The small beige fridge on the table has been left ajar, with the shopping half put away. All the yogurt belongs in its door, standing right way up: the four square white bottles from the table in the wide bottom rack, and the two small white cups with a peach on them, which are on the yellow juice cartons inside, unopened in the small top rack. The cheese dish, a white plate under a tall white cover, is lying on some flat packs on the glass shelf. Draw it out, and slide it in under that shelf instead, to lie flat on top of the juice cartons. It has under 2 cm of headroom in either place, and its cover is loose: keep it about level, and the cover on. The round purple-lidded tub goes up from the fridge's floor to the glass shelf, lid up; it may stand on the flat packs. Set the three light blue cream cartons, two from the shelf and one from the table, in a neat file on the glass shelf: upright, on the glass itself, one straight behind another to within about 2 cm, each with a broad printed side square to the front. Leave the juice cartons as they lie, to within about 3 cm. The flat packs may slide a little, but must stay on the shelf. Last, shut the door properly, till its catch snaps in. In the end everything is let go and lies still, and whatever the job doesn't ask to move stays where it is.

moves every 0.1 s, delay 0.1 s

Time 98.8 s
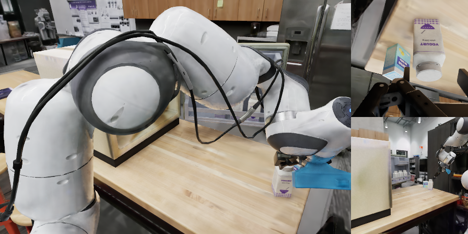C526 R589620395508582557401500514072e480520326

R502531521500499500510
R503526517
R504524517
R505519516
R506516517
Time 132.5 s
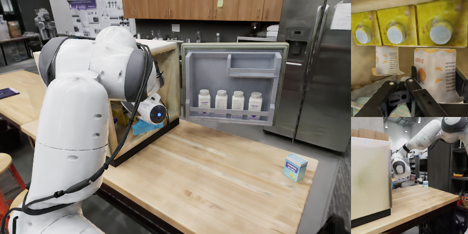C526 R443608505454525585412500453050e463526358

R520482455
R525478460501500500490
R529475464
R533471468500501500490
R522475478
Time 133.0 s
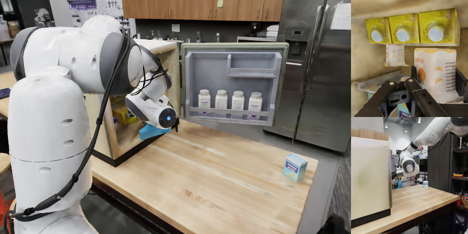C526 R454605491455526586411500454050e459520346

R524473485501501500490
R526471490500502500490
R533467493499502500490
R527471495
R530469497500502500490
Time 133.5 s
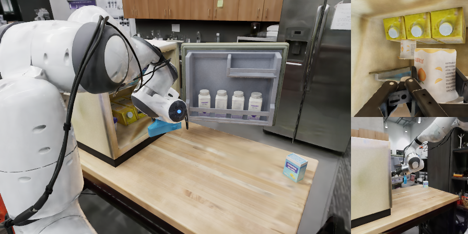C526 R466599485459530586410500457050e455517339

R531468499500502500490
R536465500499503500490
R529468503
R531467505501503501490
R533467505501503500490
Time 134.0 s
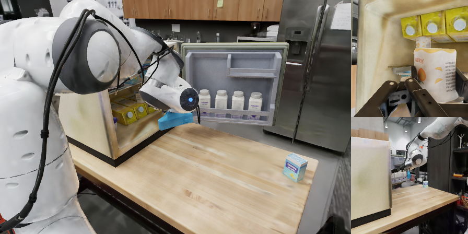C526 R478592482463534587408500461050e454515336

R539465505500503500490
R532468506
R534467506501502500490
R534467505502502501490
R539465505502503501490
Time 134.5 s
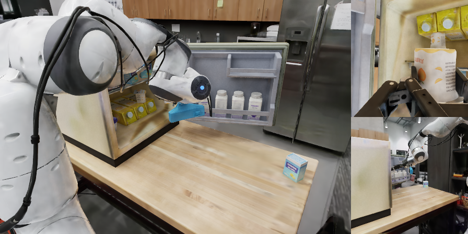C526 R491585481468537587406500466050e454515334

R532469505503502501490
R532468505503501501490
R534468505504501501490
R539466504504502501490
R532470505504501502490
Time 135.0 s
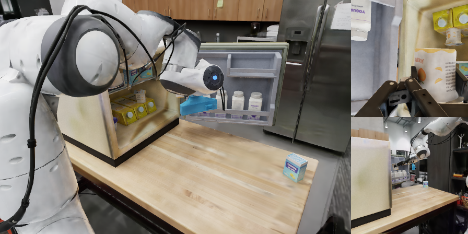C526 R504578479473538589404501471050e455515333

R533470506505501502490
R535470506505501502490
R541469506506501502490
R534473507505500502490
R537473508506500502490
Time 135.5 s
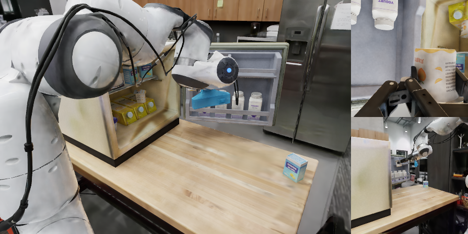C526 R517570477478535591403501476050e457515333

R539473508507500502490
R543471508508501502490
R536475508508500502490
R538474508508500503490
R539472508510500503490
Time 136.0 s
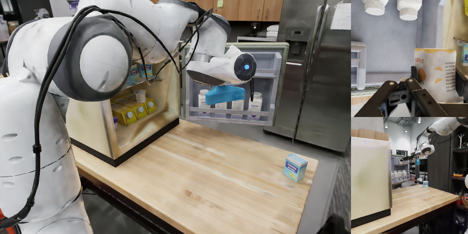C526 R530564475482531593402501480050e461516334

R545469507511501503490
R537472508510501503490
R539470508511501503490
R541469509512501503490
R546466508513502503490
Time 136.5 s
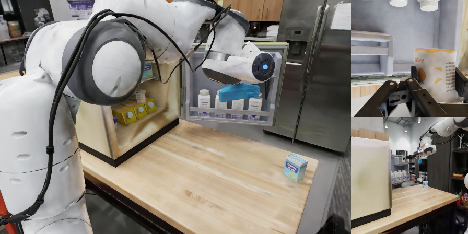C526 R542559473485526595401501484050e466517335

R539470509512501502490
R541472515512501502490
R542472522512501502490
R544472527513501501490
R541477538512500501490
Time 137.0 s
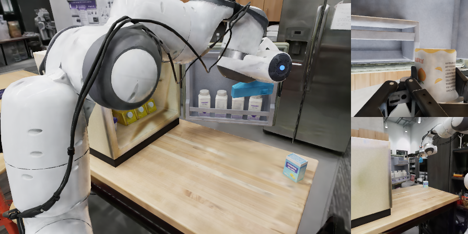C526 R554553473488519597401500488050e471519336

R537483547511500501490e539531537
R530487550509499501490e536533538
R524490556508499501490
R519492557507499501490
R519492553507500500490
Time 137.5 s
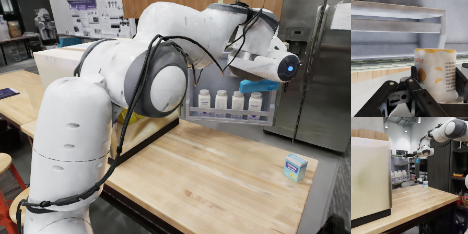C526 R564551484488512599401499488050e482527345

R518493545506501500490
R517493539505501500490
R516492534504501500490
R514492530504500500490
R512493527503500499490
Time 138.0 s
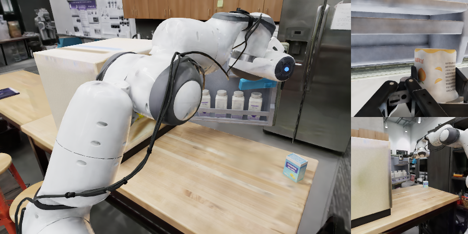C526 R567551495488509599401499488050e487534352

R510495525
R509496523
R508496523
R508496522
R507496520
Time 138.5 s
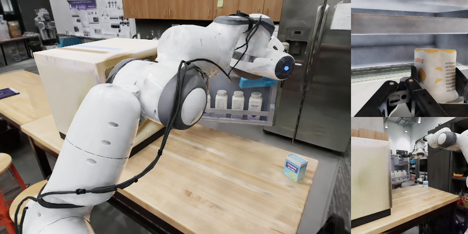C526 R569550500488508599401499488050e490538356

R507496517
R506497514
R505496512
R504496512
R504496511
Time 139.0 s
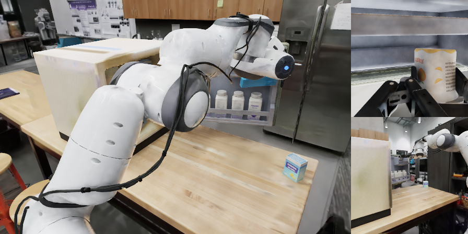C526 R569550502488507599401499488050e491540358

R503495511
R503493508
R503491504
R503491500
R502493498
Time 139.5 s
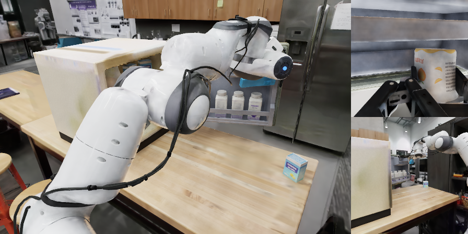C526 R570551505488507599401499488050e492543360

R501497498
hold
R499502499
R499502499
R498502499
R498501499
R498501499
R498501499
R498501499
R498501499
R498501499
R498501499
R499500498
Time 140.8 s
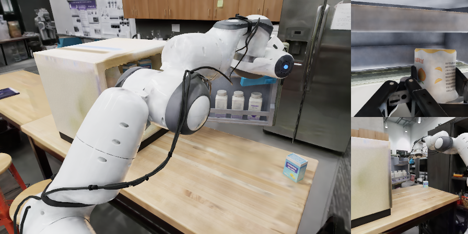C526 R571549505489506599401500489050e492543361

R499499498
R499499498
R499498498
R498507499
R498516500
R498516500
R500517499
R501515499
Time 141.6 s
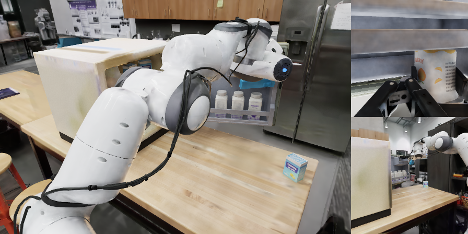C526 R570554505488508599401498488050e492543361

R502510498
R502509497502501499490
R502507496501501499490
R502505495
R501504496500501498490
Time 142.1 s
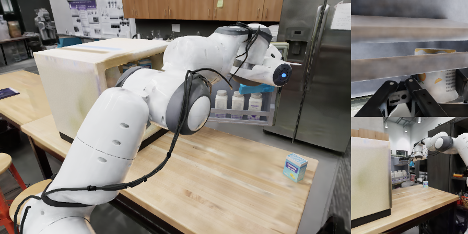C526 R569559505488510599401498488050e492543360

R501503496499501498490
R500502497497501498490
R501502498496501497490
R501503498494501497490
R501503499493501498490
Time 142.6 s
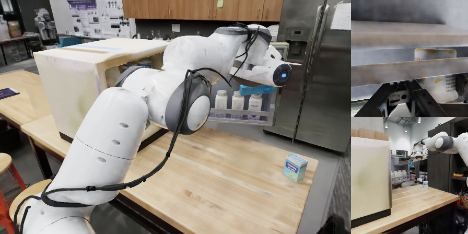C526 R569561504488512598401499488050e492543360

R501503500493501499490
R501503502493501499490
R502503503493502499490
R503502503493502499490
R503502504495502499490
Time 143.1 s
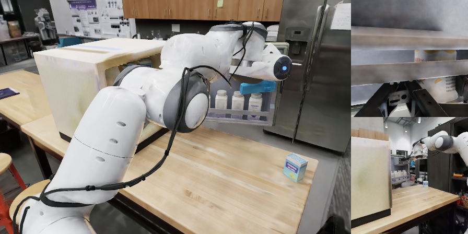C526 R569562503487520597401499487050e491542360

R503501504497501499490
R504501504
R504501504
R504501504
R504501504
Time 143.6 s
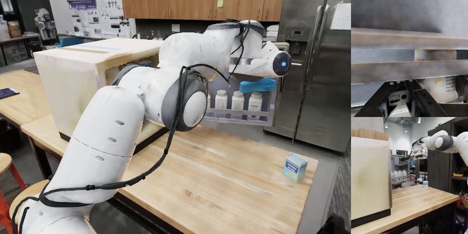C526 R568563503488523596401499488050e490542361

R504501504
R504500504
R503500503
R503500503
R502500502
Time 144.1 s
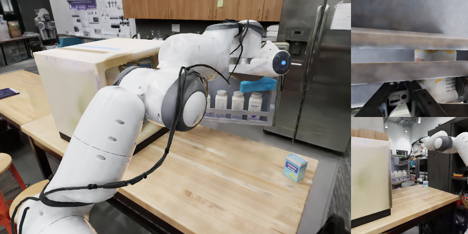C526 R569563504488524596401500488050e490543361

hold
hold
hold
hold
hold
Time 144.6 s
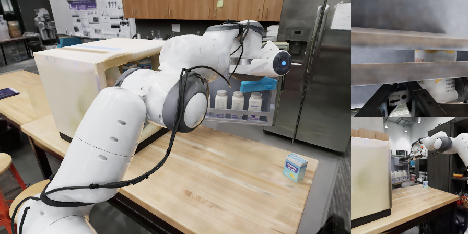C526 R570563504489524596401500488050e491544362

R499500499500500500516
R499500499500500500516
R499500499500500500516
R499500499500500500511
hold
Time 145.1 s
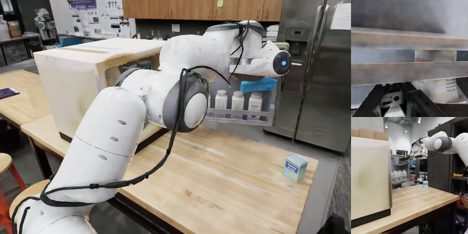C526 R570563504489524596401500488065e491544362

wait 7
R500497494
R501494488
R503490474
R504486460
R499485450
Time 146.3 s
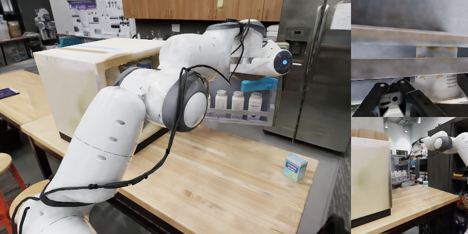C526 R571562502490524597401500489066e490542361

R492484444499498500500
R486487449
R470495462498496499500
R456503476496496498500
R445510486495495498500
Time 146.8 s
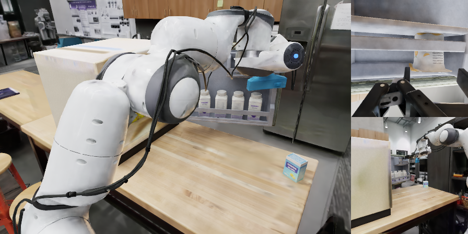C526 R571557489490526596400500490066e486533352

R453510490495496498500
R454512492494497497500
R455513492494498496500
R452514493493498495500
R460512493494498496500
